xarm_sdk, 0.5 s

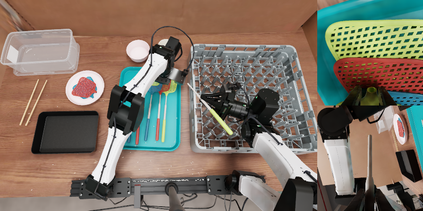R 293 -125 224, 38 92 -8, -29 4 -96, 9. L 480 -1 33, 17 -5 -98, -94 30 -17, 19. Camera 70 35 793, 33 0 -94, -2 -100 -1
right.set_servo_cartesian([293.4, -124.9, 223.7, -94.9, 16.4, -23.8])
right.set_gripper_position(78)
left.set_servo_cartesian([480.4, -1.4, 33.1, -170.0, 0.5, -107.9])
left.set_gripper_position(170)

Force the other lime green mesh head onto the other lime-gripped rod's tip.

right.set_servo_cartesian([293.2, -124.7, 223.6, -94.9, 16.4, -23.7])
right.set_gripper_position(0)
left.set_servo_cartesian([479.1, 0.1, 28.0, -170.4, 0.3, -108.6])
left.set_gripper_position(172)
